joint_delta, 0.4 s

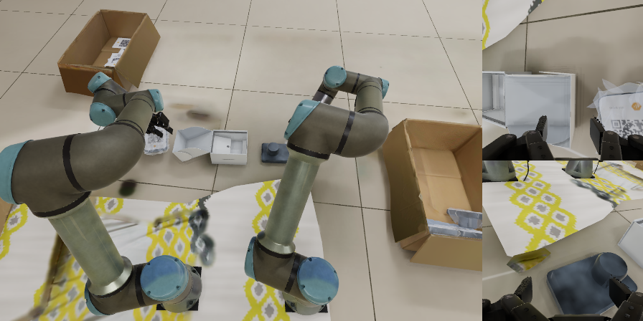R joints 68 -44 64 -60 -78 -2, 566 -230 84, -62 48 -63, 49 86 17, 88. L joints 102 -66 94 -110 -122 17, 569 324 130, -2 -53 -85, 2 85 -53, 53. Camera -126 -11 1005, 54 2 -84, 2 -100 -1

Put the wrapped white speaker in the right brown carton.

R547412620323465231499 L500500500500500500499
